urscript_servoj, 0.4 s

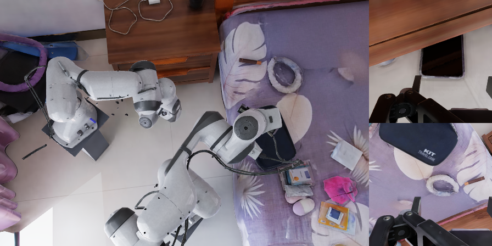R joints -4 -63 -6 -161 -2 126 -9, 349 -356 834, 47 1 -88, -1 100 0, 89. L joints -46 94 10 -94 125 142 -18, 398 183 45, 63 25 -73, 36 -93 -1, 89. Camera -189 -431 2303, 23 18 -96, 61 -79 0
servoj([-0.0628, -1.0962, -0.1122, -2.8038, -0.0317, 2.2001, -0.1621]) # right
rq_move(0) # right
servoj([-0.8052, 1.6332, 0.1750, -1.6362, 2.1904, 2.4844, -0.3165]) # left
rq_move(1) # left

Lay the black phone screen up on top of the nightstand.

servoj([-0.7133, 1.6547, 0.1842, -1.5825, 2.3276, 2.5407, -0.3282]) # left
